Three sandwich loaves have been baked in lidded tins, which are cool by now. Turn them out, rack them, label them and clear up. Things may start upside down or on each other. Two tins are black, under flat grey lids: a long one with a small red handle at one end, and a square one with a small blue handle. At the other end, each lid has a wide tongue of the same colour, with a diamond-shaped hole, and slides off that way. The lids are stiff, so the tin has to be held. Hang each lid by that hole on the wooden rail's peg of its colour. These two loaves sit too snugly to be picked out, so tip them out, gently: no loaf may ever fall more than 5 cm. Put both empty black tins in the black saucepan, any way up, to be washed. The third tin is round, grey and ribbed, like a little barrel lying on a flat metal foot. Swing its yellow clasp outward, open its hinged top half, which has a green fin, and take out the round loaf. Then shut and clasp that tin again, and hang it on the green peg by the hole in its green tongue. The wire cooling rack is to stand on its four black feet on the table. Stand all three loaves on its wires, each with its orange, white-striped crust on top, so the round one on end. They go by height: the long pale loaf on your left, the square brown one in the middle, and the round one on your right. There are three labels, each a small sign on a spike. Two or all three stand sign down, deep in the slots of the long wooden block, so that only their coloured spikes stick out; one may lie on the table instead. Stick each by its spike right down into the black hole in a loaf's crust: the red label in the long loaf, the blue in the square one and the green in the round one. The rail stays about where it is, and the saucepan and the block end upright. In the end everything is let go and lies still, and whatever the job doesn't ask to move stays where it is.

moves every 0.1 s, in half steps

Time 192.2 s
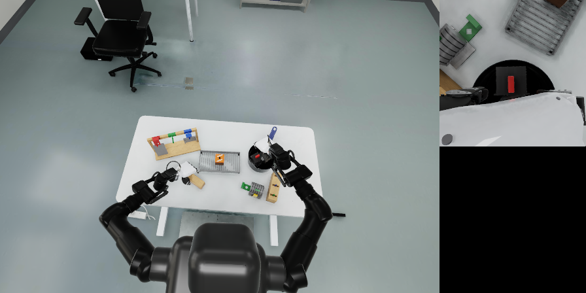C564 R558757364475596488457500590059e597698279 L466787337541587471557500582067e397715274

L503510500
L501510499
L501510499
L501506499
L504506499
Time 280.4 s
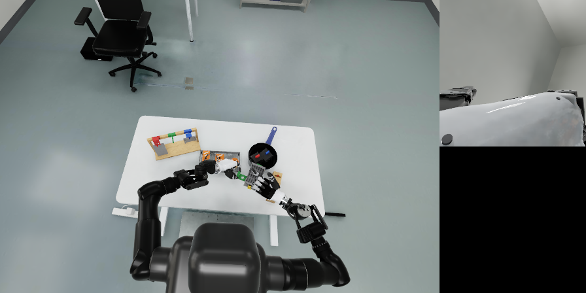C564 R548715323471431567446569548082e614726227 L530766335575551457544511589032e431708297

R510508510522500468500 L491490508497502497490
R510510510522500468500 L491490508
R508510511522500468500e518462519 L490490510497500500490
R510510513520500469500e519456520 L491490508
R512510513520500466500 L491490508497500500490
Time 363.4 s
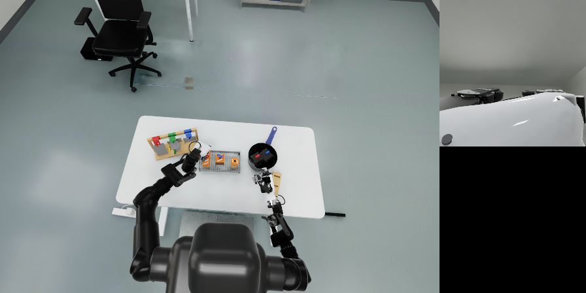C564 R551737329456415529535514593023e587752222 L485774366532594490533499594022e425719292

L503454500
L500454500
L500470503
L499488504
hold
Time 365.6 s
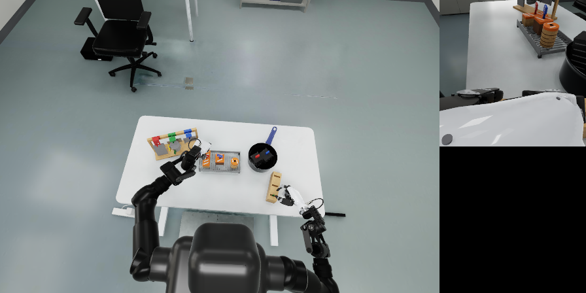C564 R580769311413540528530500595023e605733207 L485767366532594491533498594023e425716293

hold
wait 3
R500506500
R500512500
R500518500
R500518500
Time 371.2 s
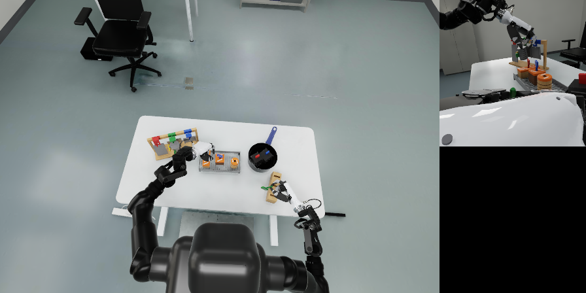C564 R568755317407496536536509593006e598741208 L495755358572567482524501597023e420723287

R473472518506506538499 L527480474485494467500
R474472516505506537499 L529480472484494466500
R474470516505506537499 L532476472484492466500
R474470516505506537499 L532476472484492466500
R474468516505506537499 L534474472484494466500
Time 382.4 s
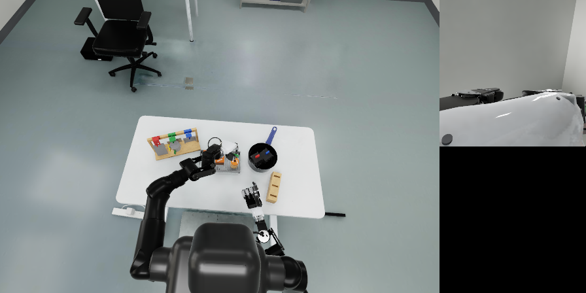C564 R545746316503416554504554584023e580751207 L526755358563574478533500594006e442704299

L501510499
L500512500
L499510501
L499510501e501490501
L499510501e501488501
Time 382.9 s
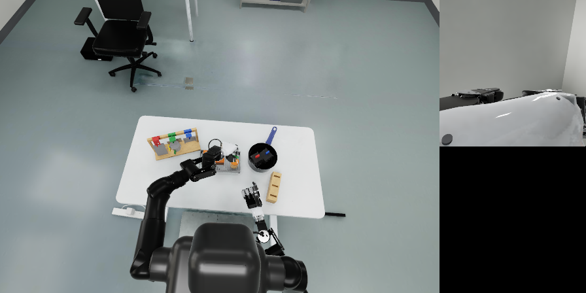C564 R545746316503416554504554584023e580751207 L526758358563574477533501594006e442704299

L498500507
L497500506
hold
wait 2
L500504503
L500508506500500503499
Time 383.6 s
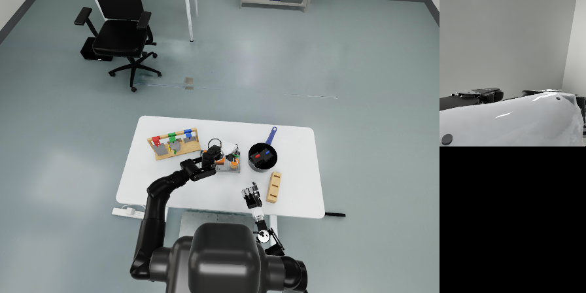C564 R545746316503416554504554584023e580751207 L526758359563575478533500594006e442704299

L503510503
L503506500
L501508499
L500510500
L500508500
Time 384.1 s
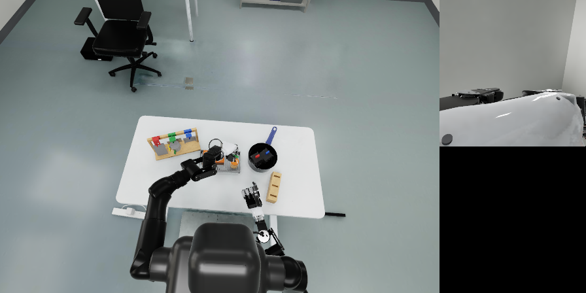C564 R545746316503416554504554584023e580751207 L526760359562575478533501594006e444704299

L500508500e504490501
L500510500e504490501
L501502504
hold
L501506499
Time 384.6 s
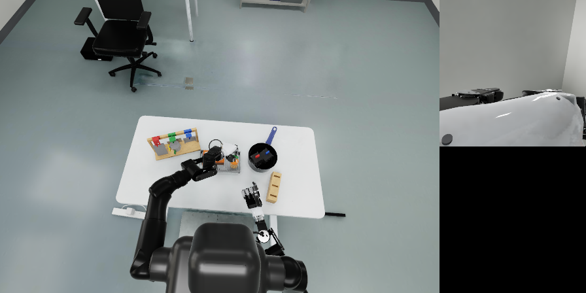C564 R545746316503416554504554584023e580751207 L526762359562575478533500594006e444703299

L501508499
L500510500
L500508500
L500506500
hold
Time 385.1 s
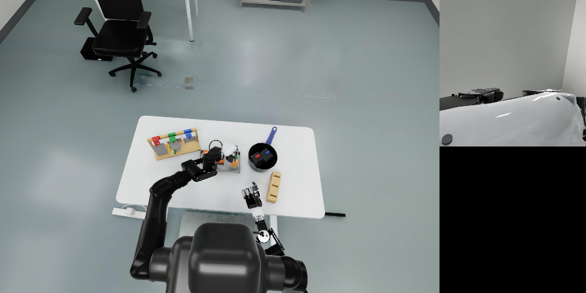C564 R545746316503416554504554584023e580751207 L526763359562575478533501594006e445704299

hold
hold
L499508499
L499512499
L500512500
L500512500
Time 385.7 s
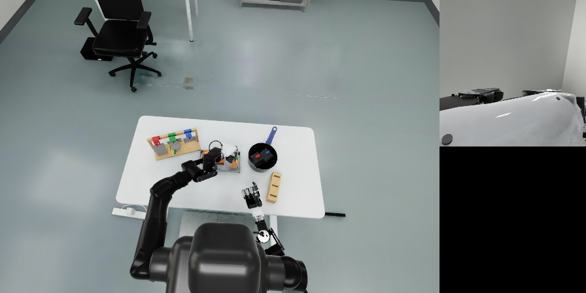C564 R545746316503416554504554584023e580751207 L526765359562575478533500594006e445705299

L499512499
L500512497
L499510499
L499508499
L499508499
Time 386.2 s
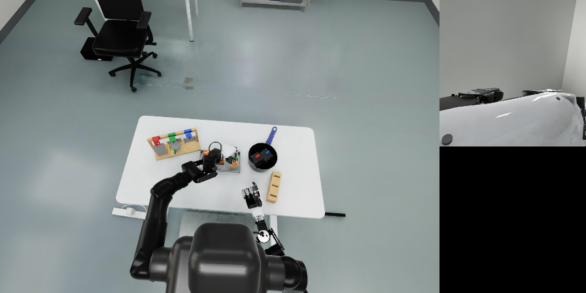C564 R545746316503416554504554584023e580751207 L526767359562575478533500594006e445706298

L499510499
L500510497
L500508497
L500508497
L500508497
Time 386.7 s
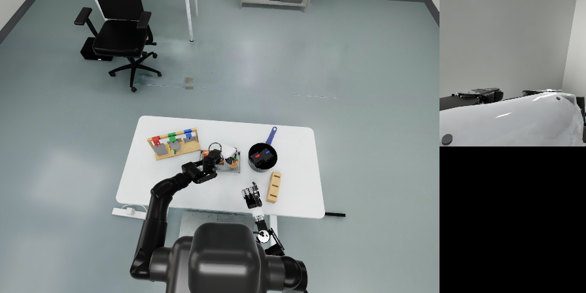C564 R545746316503416554504554584023e580751207 L526769359562575478533500594006e445707298

L500510497e504496501
L499514496
L499514493
L499514493
L497514491
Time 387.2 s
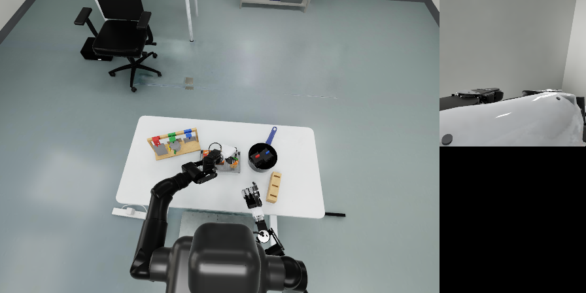C564 R545746316503416554504554584023e580751207 L526769359563575479533499595006e445706298

L497514491
L497514491
L497514491
L497514491
L497514491
L497514491
R500500500500500500539 L499506496
R500500500500500500539 L500498500500500500499
R500500500500500500520 L499500499500500500527
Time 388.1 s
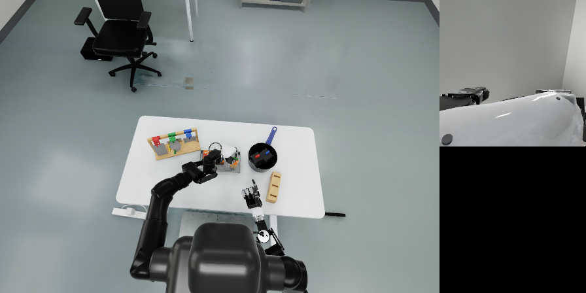C564 R545746316503416554504554584057e580751207 L526769359563575479533499594008e445706298

R500500500500500500506 L499500499500500500527
L497502500500500500514
L497500500500500500505
hold
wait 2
L501488499
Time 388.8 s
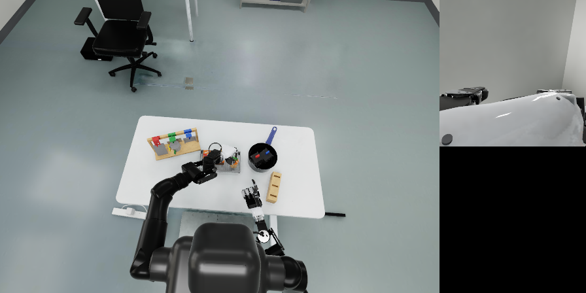C564 R545746316503416554504554584059e580751207 L526769359563575479533499594022e445706298

L504476499
Re517496506 L507470499
Re518496507 L504478499
L503478500
L501472499
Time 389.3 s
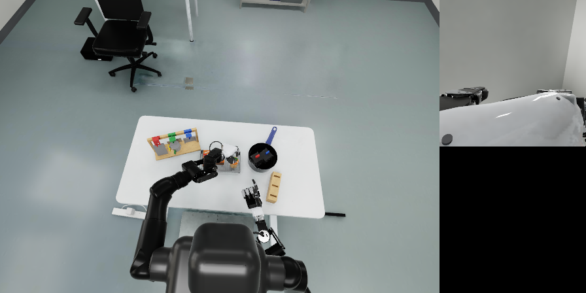C564 R545745316503416554504554584059e583751208 L527764359563575479533499594023e445704299

L503468500
L501478501
L496480501
L492478500
Re513496504 L489474503
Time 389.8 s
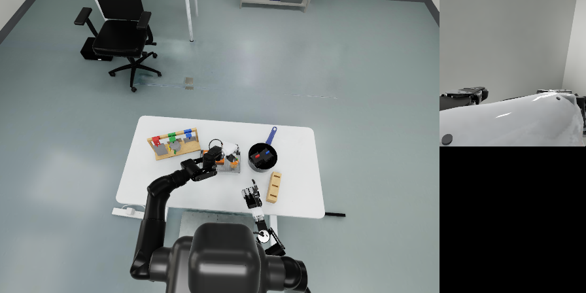C564 R545746316503416554504554584059e583750209 L526758358563575479533499594023e443700299

Re514496506 L489476503e490474501
L490480501e491474503
L494476506
L496484504
L494488500500500500539
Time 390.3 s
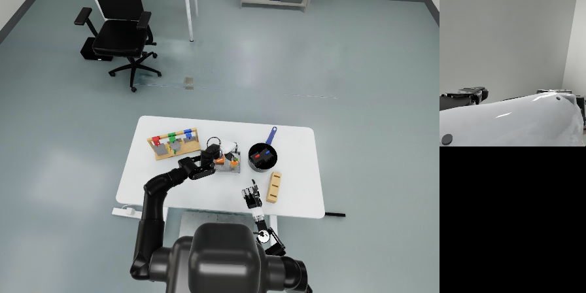C564 R545745316503416554504554584059e584750209 L524754359563575479533499594033e441696300

L496488499500500500539
L496488501500500500518
L496488501
L497488500
L497488500
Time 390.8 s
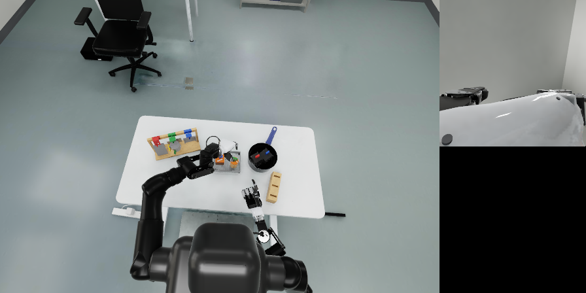C564 R545745316503416554504554584059e584750209 L523751359563575479533499594060e440695300

L496490499
L494490500e497482500
L496490501e499480499
L499482504
L499488501
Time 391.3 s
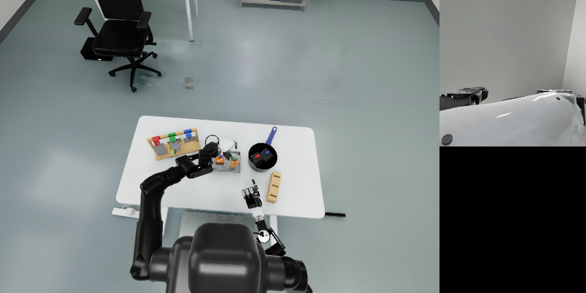C564 R545745316503416554504554584059e584750209 L522749359563575479533499594060e439692300

L497490500
L496490499
L494490500
L497492500
L499496501
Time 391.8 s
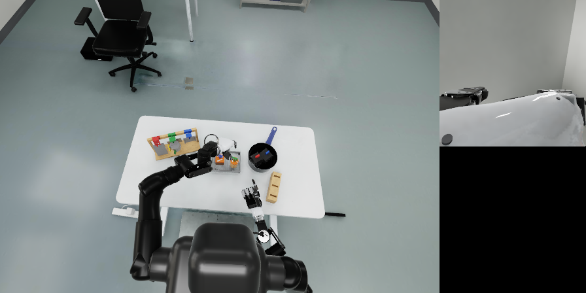C564 R545745316503416554504554584059e584750209 L522747359563575479533499594060e438691300

hold
hold
hold
hold
hold
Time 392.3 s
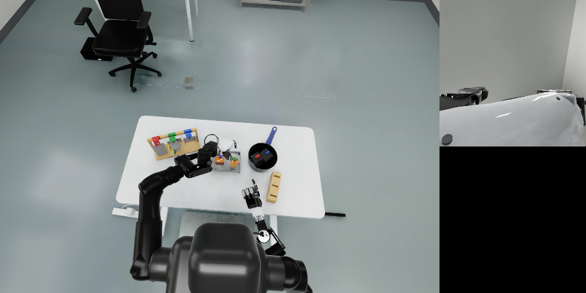C564 R545745316503416554504554584059e584750209 L522747359563575479533499594060e438691300

hold
hold
hold
hold
hold
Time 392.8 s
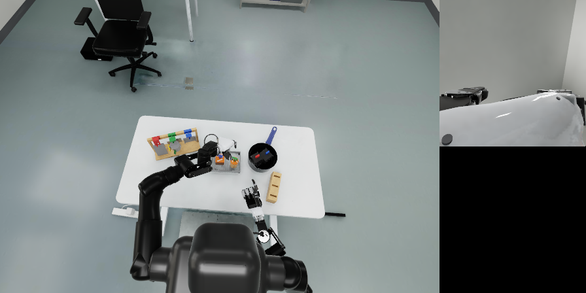C564 R545745316503416554504554584059e584750209 L522747359563575479533499594060e438691300

hold
hold
hold
hold
hold
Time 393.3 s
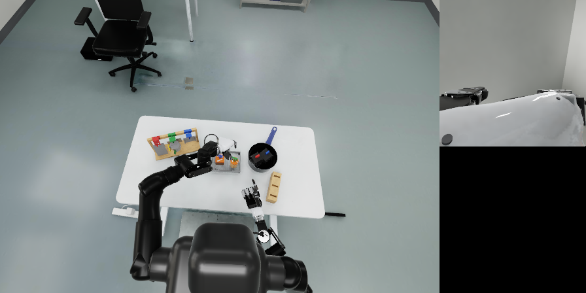C564 R545745316503416554504554584059e584750209 L522747359563575479533499594060e438691300

done
